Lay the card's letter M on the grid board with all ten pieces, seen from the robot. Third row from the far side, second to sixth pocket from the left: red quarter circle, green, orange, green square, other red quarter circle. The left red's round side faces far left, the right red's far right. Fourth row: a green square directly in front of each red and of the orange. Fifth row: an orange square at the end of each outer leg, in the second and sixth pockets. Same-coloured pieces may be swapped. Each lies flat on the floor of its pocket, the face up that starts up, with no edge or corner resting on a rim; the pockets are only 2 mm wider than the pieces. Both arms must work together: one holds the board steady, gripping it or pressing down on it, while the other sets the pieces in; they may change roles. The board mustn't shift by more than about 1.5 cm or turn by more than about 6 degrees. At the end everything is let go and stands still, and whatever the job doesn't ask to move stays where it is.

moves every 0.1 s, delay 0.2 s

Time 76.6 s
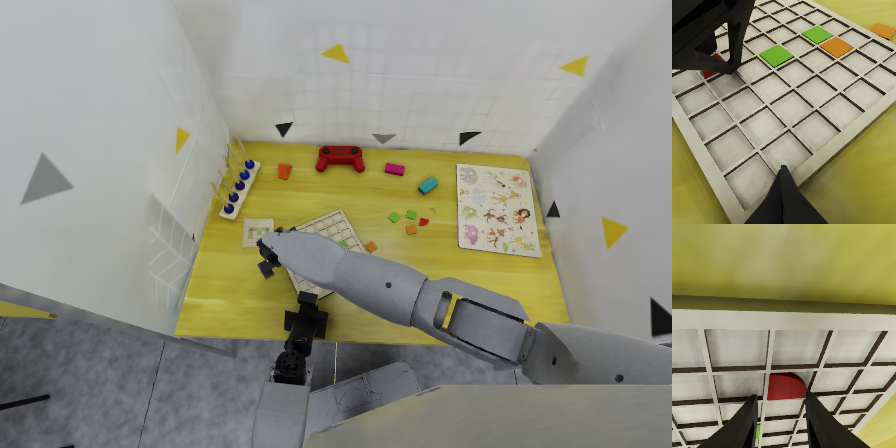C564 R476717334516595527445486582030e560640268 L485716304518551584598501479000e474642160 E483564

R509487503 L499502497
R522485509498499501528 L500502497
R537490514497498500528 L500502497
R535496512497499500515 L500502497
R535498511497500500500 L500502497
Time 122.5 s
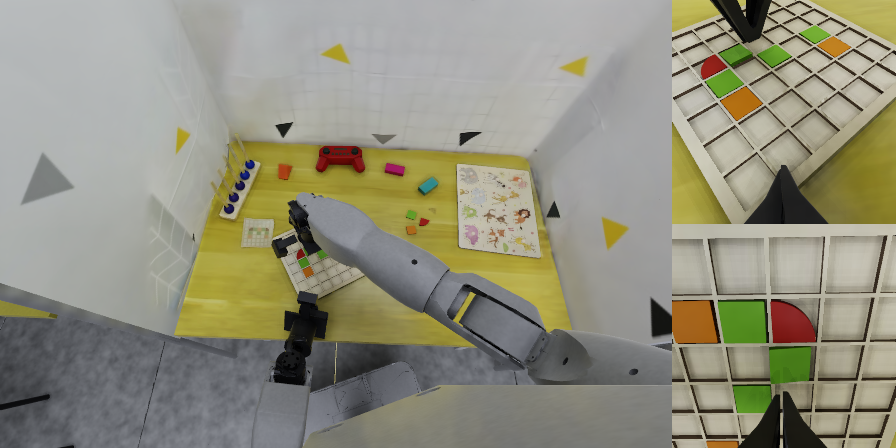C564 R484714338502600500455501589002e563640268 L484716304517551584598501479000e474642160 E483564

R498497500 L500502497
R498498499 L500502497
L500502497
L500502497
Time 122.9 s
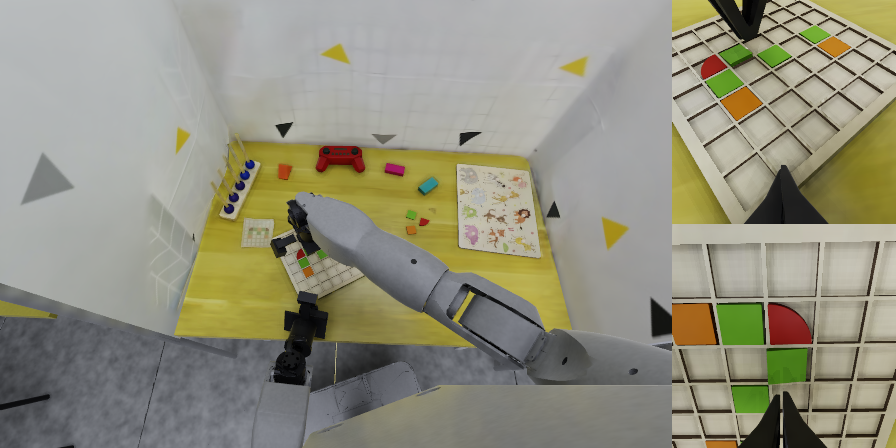C564 R483714338501600500455501589002e562640268 L484716304517551584598501479000e474642160 E483564

L500502497
L500502497
L500502497
L500502497
R494503495 L500502497
R487506490 L500502497
R488508492 L500502497
R493507497 L500502497
R499505501 L500502497
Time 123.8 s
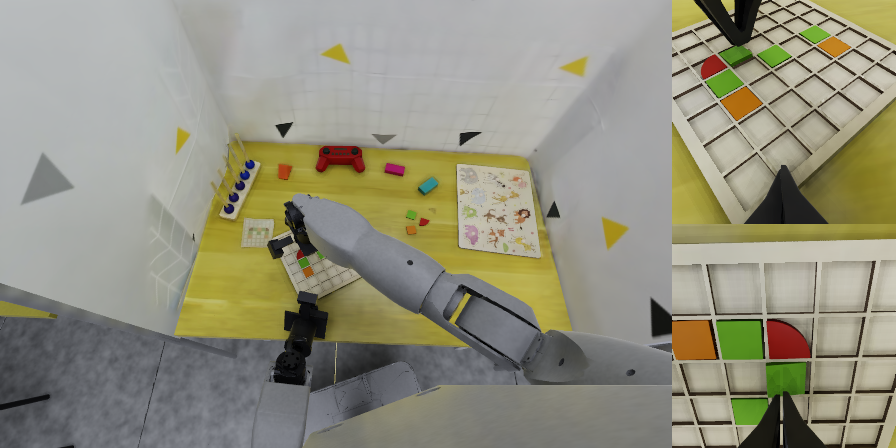C564 R479715336500600499455501589002e561640267 L484716304517551584598501479000e474642160 E483564

R500502502 L500502497
R500500505 L500502497
R500500507 L500502497
R500501505 L500502497
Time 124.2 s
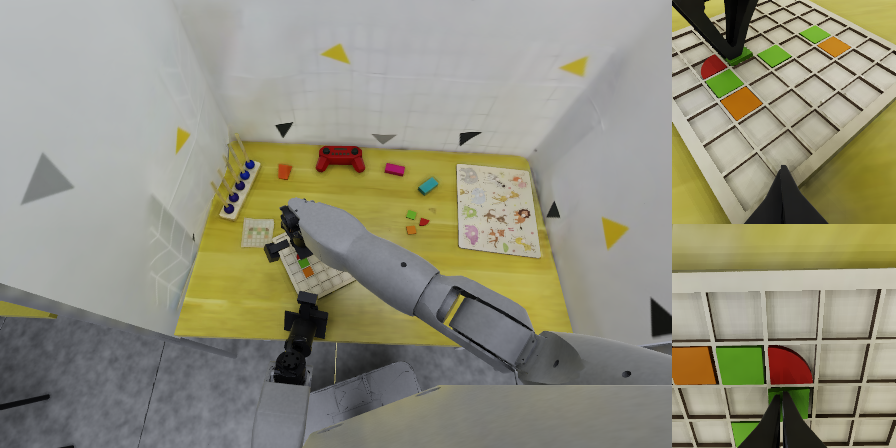C564 R479717336501600499455501589002e558640267 L484716304517551584598501479000e474642160 E483564

R498499504 L500502497
R499498503 L500502497
R499498503 L500502497
R501494502 L500502497
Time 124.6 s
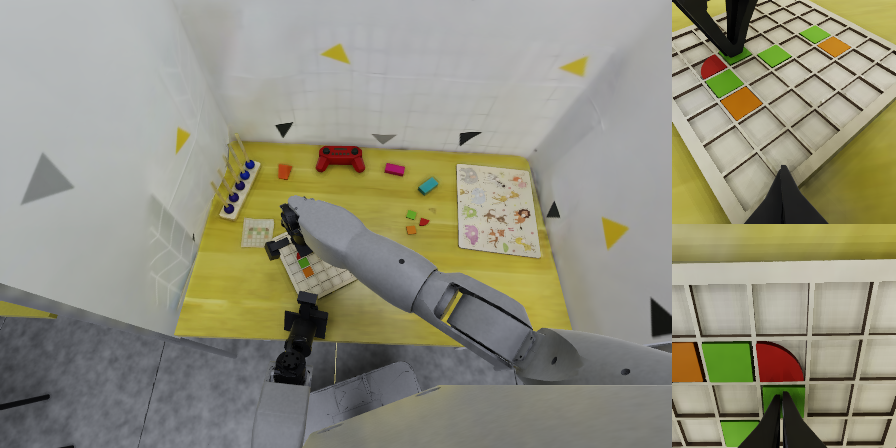C564 R479717337501600499455501589002e558640268 L484716304517551584598501479000e474642160 E483564

R502490502 L500502497
R507489501 L500502497
R512490501 L500502497
R515495502e518500504 L500502497
R515499501e516499504 L500502497
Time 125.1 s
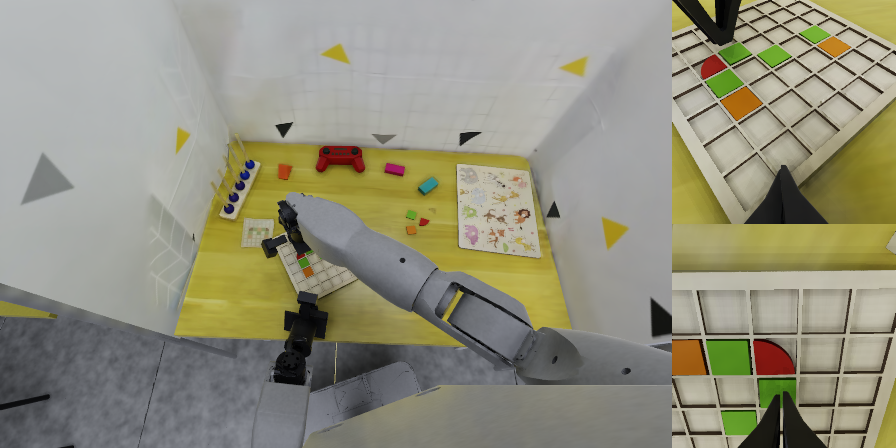C564 R478712338499600500454499589002e559639268 L484716304517551584598501479000e474642160 E483564

R511501501 L500502497
R505500501 L500502497
L500502497
L500502497
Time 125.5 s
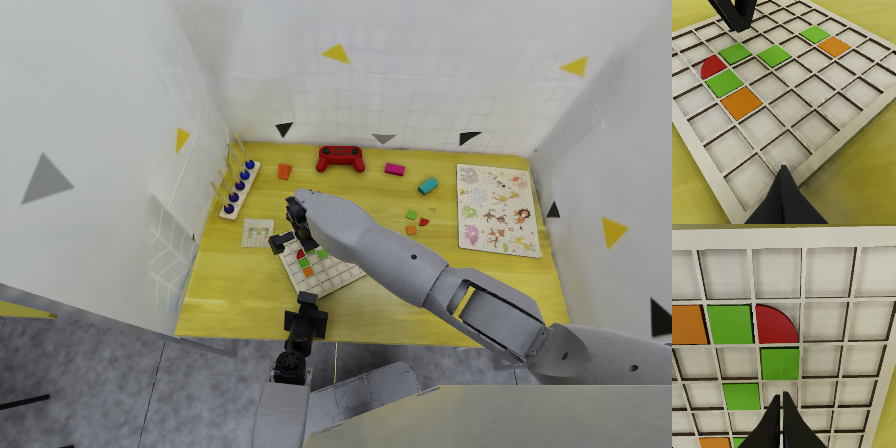C564 R482712339500600500455500589002e563640270 L484716304517551584598501479000e474642160 E483564

L500502497
L500502497
L500502497
L500502497
L500502497
L500502497
L500502497
L500502497
L500502497
R508498502500502500540 L500502497
R516498505500504500540 L500502497
R528498508500505500540 L500502497
